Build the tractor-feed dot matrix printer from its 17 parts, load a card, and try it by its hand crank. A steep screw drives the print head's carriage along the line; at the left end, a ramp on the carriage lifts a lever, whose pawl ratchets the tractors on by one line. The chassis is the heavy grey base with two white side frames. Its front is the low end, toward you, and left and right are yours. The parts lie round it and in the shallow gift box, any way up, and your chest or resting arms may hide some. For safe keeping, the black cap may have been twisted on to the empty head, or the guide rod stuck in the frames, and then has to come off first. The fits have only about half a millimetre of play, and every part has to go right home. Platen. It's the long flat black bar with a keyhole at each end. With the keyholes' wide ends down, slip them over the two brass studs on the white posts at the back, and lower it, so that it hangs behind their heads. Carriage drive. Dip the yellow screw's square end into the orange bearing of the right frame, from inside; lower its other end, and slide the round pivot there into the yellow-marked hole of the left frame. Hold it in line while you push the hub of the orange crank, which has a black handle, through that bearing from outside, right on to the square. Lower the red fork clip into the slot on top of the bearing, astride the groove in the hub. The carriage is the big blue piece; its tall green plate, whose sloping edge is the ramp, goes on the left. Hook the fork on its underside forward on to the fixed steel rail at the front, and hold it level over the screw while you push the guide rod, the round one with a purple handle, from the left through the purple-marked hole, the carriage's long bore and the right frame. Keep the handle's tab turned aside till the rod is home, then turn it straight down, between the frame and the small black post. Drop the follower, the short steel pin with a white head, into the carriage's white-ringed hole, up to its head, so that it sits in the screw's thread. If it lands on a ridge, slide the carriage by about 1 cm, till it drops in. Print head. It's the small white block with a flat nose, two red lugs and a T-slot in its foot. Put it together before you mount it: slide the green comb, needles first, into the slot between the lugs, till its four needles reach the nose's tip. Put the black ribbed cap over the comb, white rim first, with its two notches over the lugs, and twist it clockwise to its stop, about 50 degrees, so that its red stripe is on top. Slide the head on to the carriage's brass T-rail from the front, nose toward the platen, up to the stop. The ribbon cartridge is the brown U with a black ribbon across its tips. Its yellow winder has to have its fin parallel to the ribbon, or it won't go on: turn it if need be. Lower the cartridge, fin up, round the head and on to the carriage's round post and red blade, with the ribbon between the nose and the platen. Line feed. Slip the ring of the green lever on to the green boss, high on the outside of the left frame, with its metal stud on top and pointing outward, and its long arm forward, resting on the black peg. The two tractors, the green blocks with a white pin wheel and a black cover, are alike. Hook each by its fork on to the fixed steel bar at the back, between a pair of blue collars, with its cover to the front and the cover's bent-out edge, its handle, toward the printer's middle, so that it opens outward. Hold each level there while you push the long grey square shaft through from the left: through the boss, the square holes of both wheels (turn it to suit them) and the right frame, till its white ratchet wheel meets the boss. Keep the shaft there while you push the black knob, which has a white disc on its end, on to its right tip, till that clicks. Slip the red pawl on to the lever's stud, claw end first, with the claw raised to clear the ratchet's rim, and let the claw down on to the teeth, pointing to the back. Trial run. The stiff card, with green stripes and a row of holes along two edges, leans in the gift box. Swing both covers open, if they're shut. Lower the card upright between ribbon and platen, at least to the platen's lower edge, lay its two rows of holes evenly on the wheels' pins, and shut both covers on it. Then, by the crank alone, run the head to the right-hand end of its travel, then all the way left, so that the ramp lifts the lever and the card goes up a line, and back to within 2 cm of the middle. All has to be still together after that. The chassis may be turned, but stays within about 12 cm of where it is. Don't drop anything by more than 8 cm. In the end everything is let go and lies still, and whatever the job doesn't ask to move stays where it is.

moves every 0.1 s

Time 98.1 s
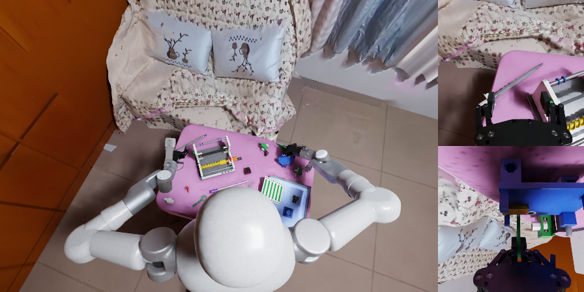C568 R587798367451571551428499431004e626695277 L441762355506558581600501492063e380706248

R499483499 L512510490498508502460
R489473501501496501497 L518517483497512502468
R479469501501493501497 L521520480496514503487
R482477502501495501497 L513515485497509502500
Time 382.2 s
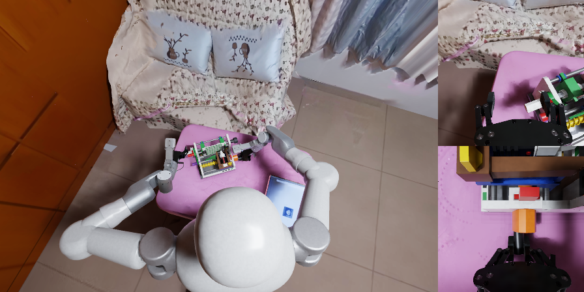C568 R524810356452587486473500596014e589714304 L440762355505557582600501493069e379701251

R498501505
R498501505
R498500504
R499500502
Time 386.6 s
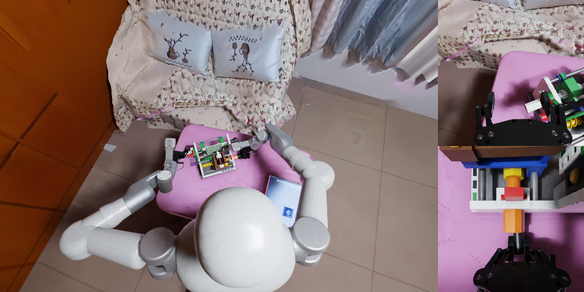C568 R523810358452587487473500596014e587714305 L440762355505557582600501493069e379701251

R503501488e511494498
R502498490e511493499
R502495491
R502494492
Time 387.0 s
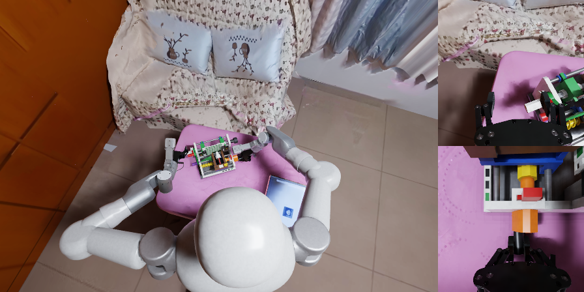C568 R524809354452587486473500596014e591712304 L440762355505557582600501493069e379701251

R501493494
R501491496
R500491497
R500494499
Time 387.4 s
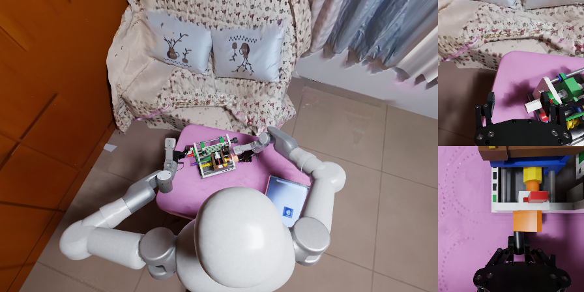C568 R525806352452587486473500596014e594710303 L440762355505557582600501493069e379701251

R499494500
R499491501
R499489502
R498490505
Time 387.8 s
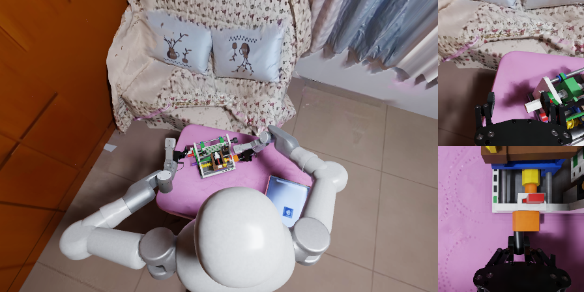C568 R525803353452587486473500596014e595709303 L440762355505557582600501493069e379701251

R497492506
R496492507
R496494509
R496495510
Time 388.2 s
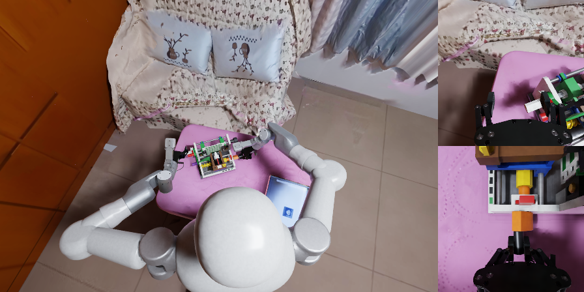C568 R524801355452587486473501596014e593708304 L440762355505557582600501493069e379701251

R496497511
R496500510
R496502510
R496503509
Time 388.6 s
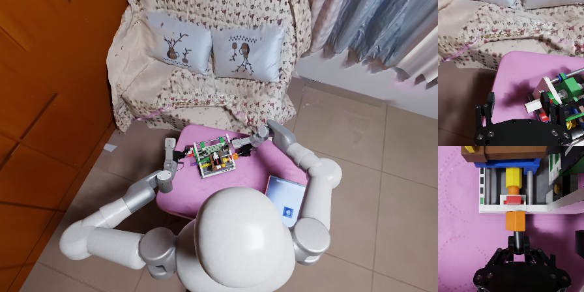C568 R523801359452587486473500596014e590708306 L440762355505557582600501493069e379701251

R496506508
R497507507
R497508506
R498509503
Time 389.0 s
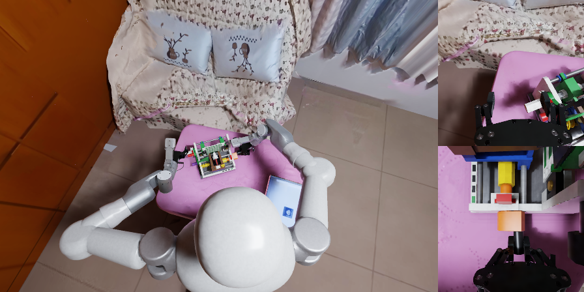C568 R522804362452587486473500596014e585710307 L440762355505557582600501493069e379701251

R498510502
R499510501
R499510498
R500510496
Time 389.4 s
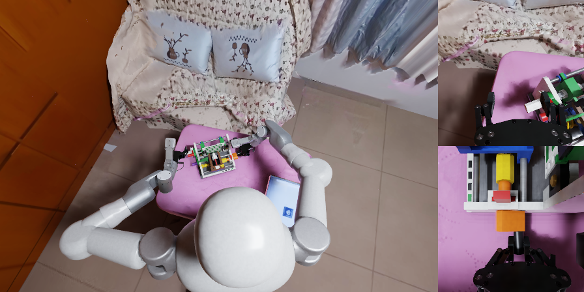C568 R522807362452587486473500596014e583712307 L440762355505557582600501493069e379701251

R501510495
R501508493
R502506491
R503506490
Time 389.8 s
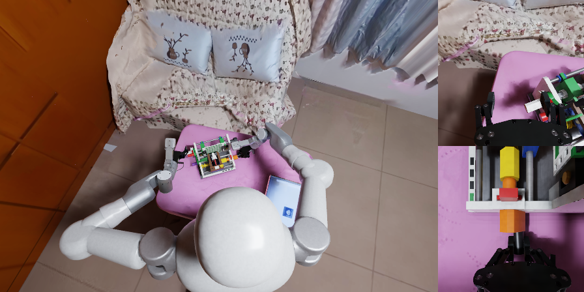C568 R523809360452587487473500596014e585713306 L440762355505557582600501493069e379701251

R503504488
R503501488
R503499489
R501499494
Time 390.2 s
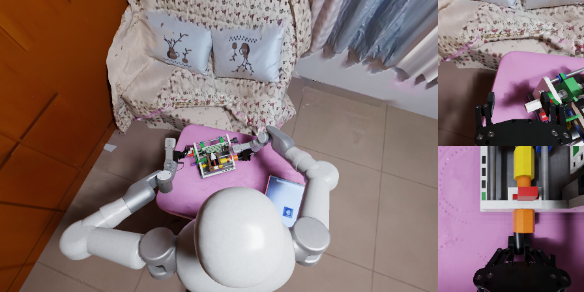C568 R524810355452587486473500596014e590713304 L440762355505557582600501493069e379701251

R501497495
R501495494
R501493493
R501492495
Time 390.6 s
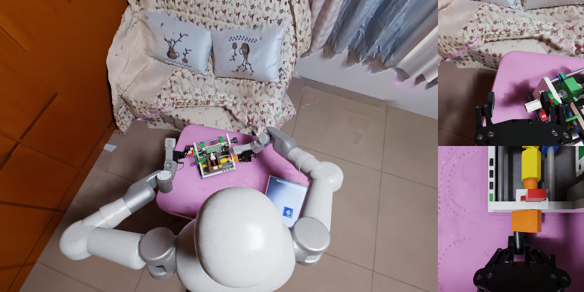C568 R524808353452587486473500596014e592711304 L440762355505557582600501493069e379701251

R500491497
R500490498
R499489500
R498489502
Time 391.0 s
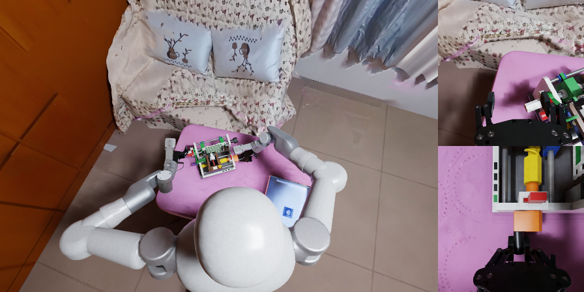C568 R525804352452587486473500596014e595709303 L440762355505557582600501493069e379701251

R498489504
R497491506
R496492508
R496493508
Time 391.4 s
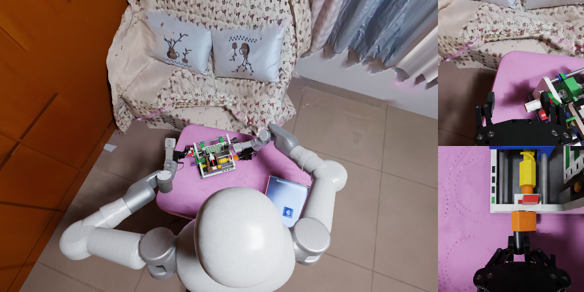C568 R524802354452587486473501596014e595708304 L440762355505557582600501493069e379701251

R496495510
R495497512
R495498511
R496501510
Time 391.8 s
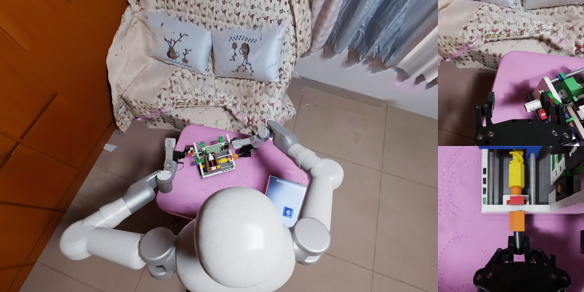C568 R523800358452587486473500596014e591708306 L440762355505557582600501493069e379701251

R496504509
R496505509
R497506507
R497508505
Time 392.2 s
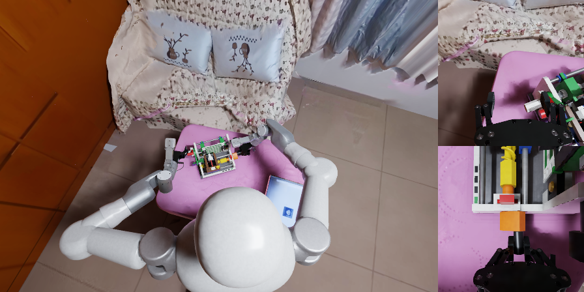C568 R522802361452587486473500596014e587709307 L440762355505557582600501493069e379701251

R497509505
R498510502
R499510500
R499510499
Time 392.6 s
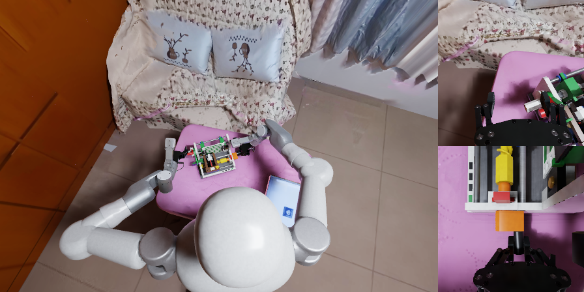C568 R522806362452587486473500596013e584712307 L440762355505557582600501493069e379701251

R500510497
R500510495
R501509493
R502508491
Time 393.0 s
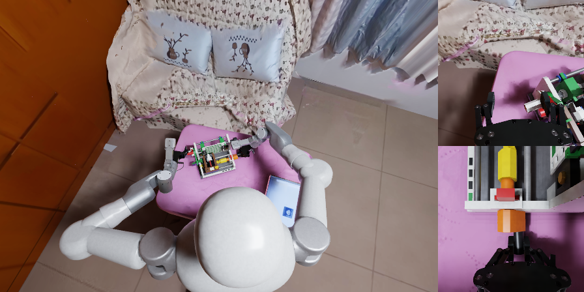C568 R522809361452587487473500596013e584713306 L440762355505557582600501493069e379701251

R502506490
R502505488
R503503487
R502499488
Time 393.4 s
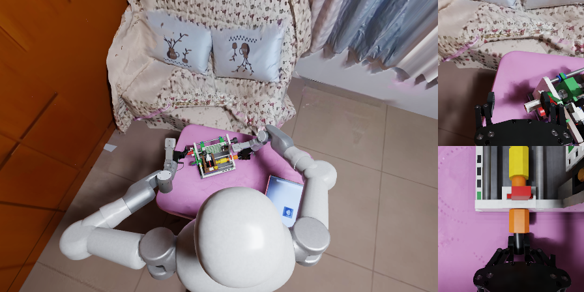C568 R524810357452587487473500596014e588713305 L440762355505557582600501493069e379701251

R502497489
R501495491
R501493493
R501492494
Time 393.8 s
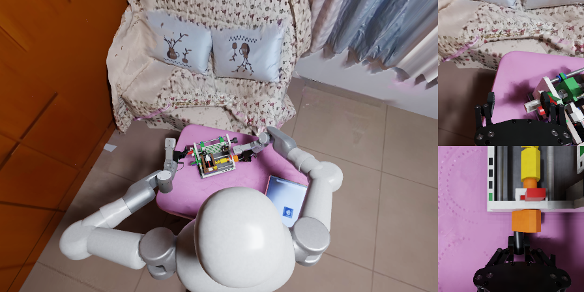C568 R525808353452587486473500596014e593711304 L440762355505557582600501493069e379701251

R500491496
R499490498
R499489499
R498489501
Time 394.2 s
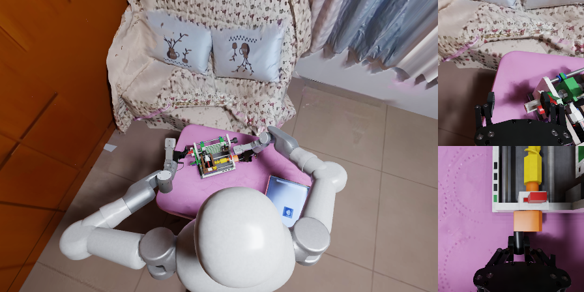C568 R525805352452587486473500596014e595709303 L440762355505557582600501493069e379701251

R498490503
R498492504
R497493504
R497494505
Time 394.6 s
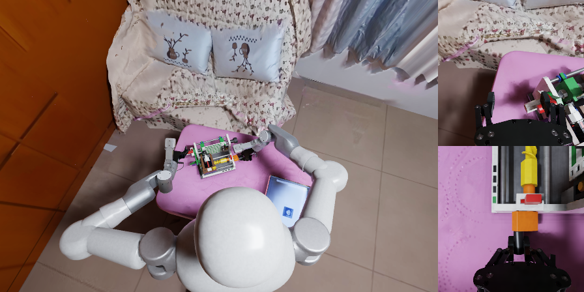C568 R524802353452587486473500596014e595708304 L440762355505557582600501493069e379701251

R497495504
R498498502
R498498502
R498498502
